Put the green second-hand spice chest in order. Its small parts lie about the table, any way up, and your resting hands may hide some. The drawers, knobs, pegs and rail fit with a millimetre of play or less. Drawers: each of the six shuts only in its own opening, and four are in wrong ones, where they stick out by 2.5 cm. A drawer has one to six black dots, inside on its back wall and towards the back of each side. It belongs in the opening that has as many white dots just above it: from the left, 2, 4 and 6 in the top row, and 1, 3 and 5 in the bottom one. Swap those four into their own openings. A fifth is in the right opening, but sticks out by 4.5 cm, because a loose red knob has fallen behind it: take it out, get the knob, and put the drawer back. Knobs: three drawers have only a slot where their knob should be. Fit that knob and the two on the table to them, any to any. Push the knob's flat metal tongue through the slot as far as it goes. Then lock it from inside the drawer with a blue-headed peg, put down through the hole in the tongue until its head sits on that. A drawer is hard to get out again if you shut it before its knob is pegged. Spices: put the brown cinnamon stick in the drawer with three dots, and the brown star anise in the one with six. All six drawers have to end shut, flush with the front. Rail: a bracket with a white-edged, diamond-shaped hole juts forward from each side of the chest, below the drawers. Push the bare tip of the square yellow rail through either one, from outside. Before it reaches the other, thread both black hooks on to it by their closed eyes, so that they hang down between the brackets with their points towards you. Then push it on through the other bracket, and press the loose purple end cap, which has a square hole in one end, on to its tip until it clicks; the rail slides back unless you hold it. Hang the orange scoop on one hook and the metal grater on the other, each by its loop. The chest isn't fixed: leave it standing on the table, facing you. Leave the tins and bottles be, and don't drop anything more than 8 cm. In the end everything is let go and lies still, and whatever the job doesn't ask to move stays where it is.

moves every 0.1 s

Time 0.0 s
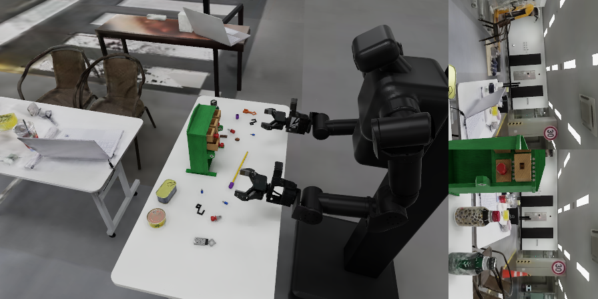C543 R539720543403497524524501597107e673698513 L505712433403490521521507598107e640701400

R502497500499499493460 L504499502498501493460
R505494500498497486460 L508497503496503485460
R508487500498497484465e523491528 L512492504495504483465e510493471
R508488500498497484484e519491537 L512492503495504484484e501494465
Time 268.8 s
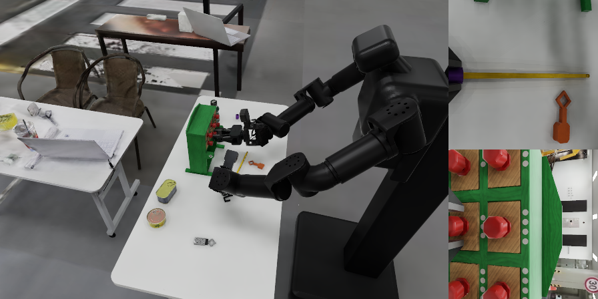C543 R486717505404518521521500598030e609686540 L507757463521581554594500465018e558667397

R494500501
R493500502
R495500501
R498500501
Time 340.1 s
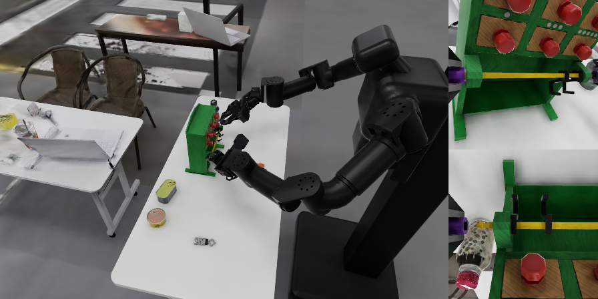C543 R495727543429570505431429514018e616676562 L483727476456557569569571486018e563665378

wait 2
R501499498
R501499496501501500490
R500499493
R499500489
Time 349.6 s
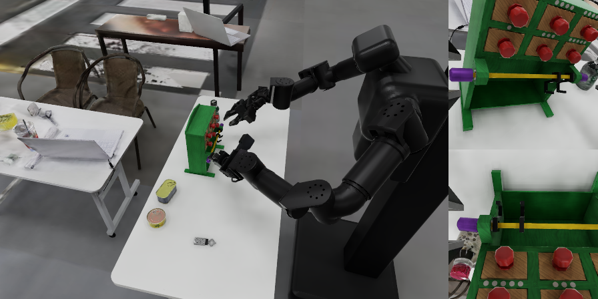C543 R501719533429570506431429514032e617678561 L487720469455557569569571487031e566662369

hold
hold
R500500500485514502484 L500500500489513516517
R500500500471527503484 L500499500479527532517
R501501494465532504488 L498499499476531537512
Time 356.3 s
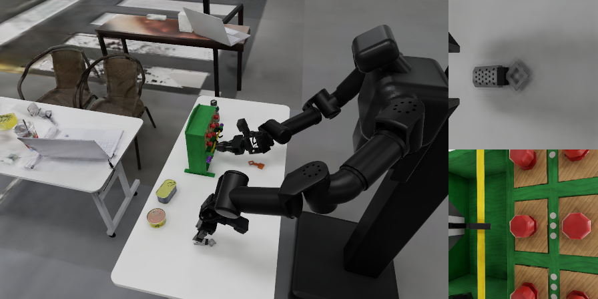C543 R490735503408534521523501597006e616694528 L474746395458591506487501401048e560648369

R496499492
R497499494
R498499493
R498499492
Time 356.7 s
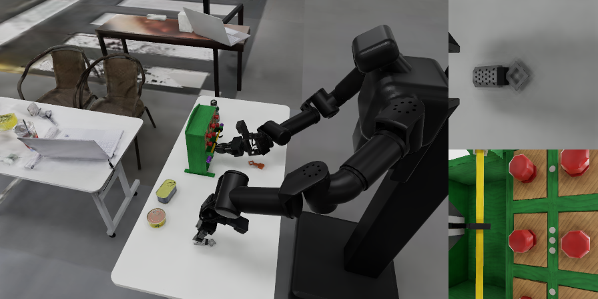C543 R489734501408534521522500598006e614693528 L474746395458591506487501401048e560648369

R498500494e492495502
R499500497e492494506
R498500500
R499500502501500500514
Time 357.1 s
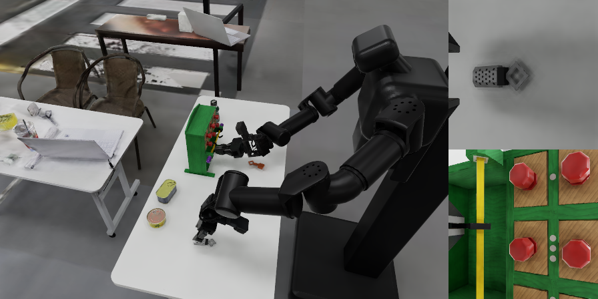C543 R488735499408534521522500598008e611691528 L474746395458591506487501401048e560648369

R500500501500500500510
R500500500500500500506
hold
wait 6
R507497499 L500515499499499500500
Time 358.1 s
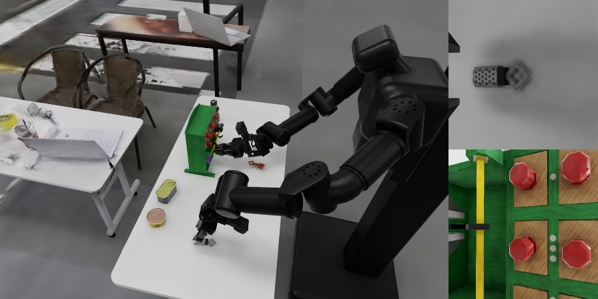C543 R488734499408534521522500597016e612691529 L473746395458591506488501401048e560649370

R515495497 L500530499499497500500
R513498497 L502526500
R514499496 L502516500
R517496496 L499510499
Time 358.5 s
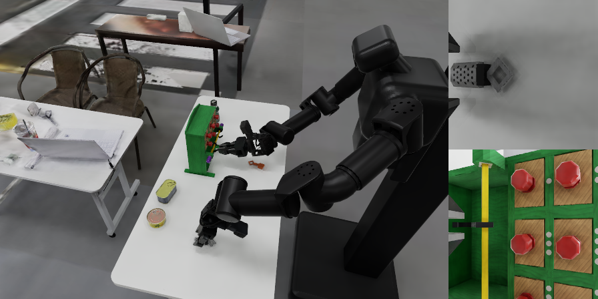C543 R494732498408533521522500597016e615692532 L473754395458591504490500401048e559653374

R522498495497501493531e507499517 L501510500
R524502496494502486531e504497518 L501508500
R521498496494501484522 L500505500
R520498497493502484506 L500503501
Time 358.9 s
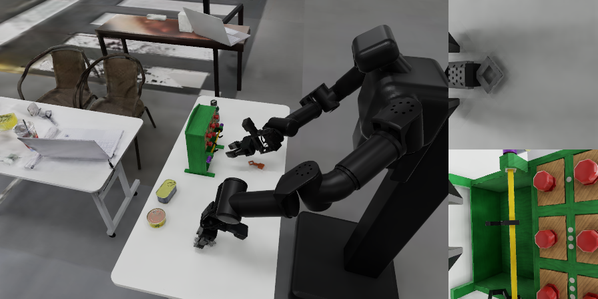C543 R502734496416550520525502597045e617692537 L474757395458591504490500401048e559654375

R520500499493503484500
R521502499493503484500
R521504499493503484500 L500500501500500500460
R521505499493503484500 L500500500500500500460
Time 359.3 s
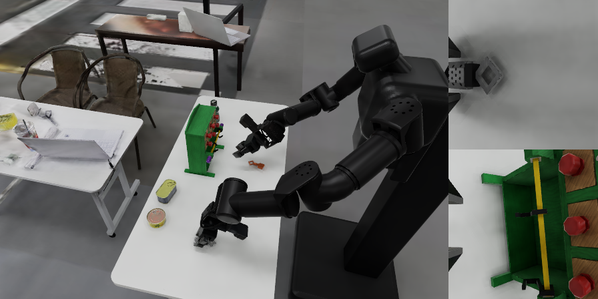C543 R513736496434573517531505595046e616691538 L474757395458591504490500401032e559655375

R521505498493503484500 L500500500500500500463
R520504497493503483500e493496501 L500500500500500500474
R520505497493503483500e492495502 L500500500500500500473
R518504500494503484500 L500500500500500500473
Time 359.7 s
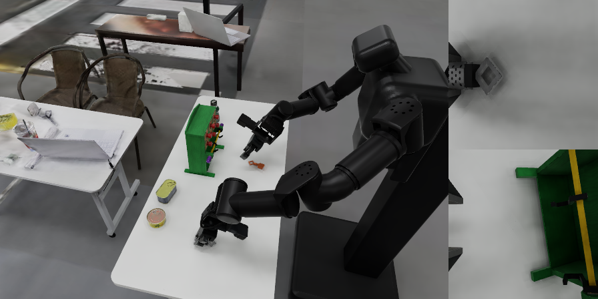C543 R522738495456589512536506593046e614690538 L474757395458591504490500401027e559655375

R520506500494504484500
R519506498493504484500
R520506498493503483500e490492506
R520507499493503483500e486485516
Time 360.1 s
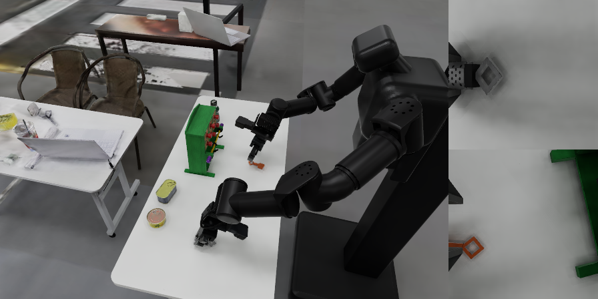C543 R531741493480598503542506591046e612688539 L474757395458591504490500401027e559655375

R518506503495503484500
R519507503495503483500
R517506503496502485500
R513505505497502488500
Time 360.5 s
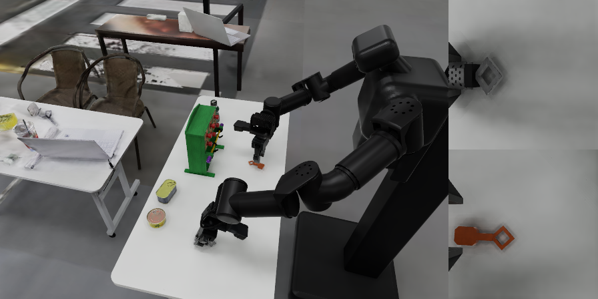C543 R539743492501600495546504589046e607682545 L474757395458591504490500401027e559655375

R511504503497502490500
R506502503499501494500e492489509
R505502502499501496500
R505502502499501496500
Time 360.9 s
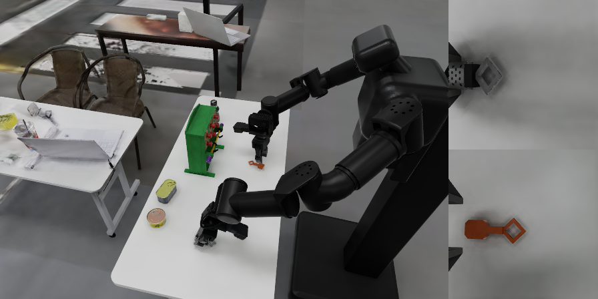C543 R542744493512599491548502588046e604678548 L474757395458591504490500401027e559655375

R507503501498501494500e493491505
R508503500498501494500e491488506
R504502503499501495500
R504502502499501495500
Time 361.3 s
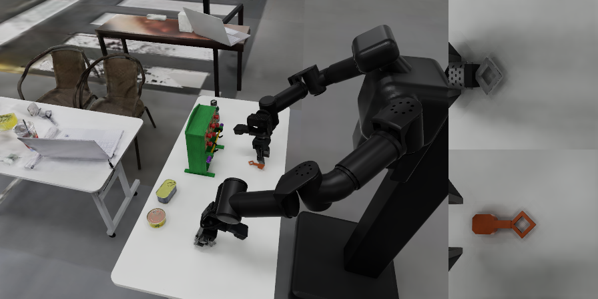C543 R545745493519597488550501587046e602676549 L474757395458591504490500401027e559655375

R503502500
Re496494503
Re496494504
R499499502
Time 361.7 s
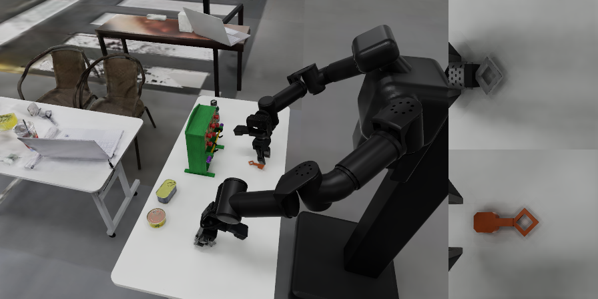C543 R546746493522597488550500587046e601674549 L474757395458591504490500401027e559655375

hold
hold
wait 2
R498509500
R496516500
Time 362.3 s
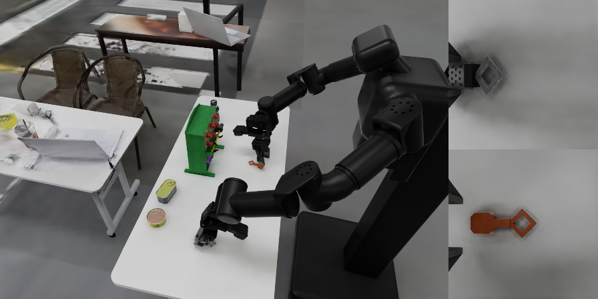C543 R546748493521597487550500586046e600674549 L474757395458591504490500401027e559655375

R497518500
R497514499e489491496
R498511499e488488499
R496507504
